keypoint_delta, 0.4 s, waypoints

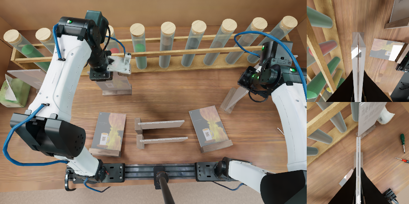R 361 581 258, 26 91 34, 81 -1 -59, 6. L -169 569 283, 2 100 1, 4 1 -100, 6. Camera 786, 0 95 31, 100 0 0

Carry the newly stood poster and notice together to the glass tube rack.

R492484531540492491522492490 L445506503496500501497501489
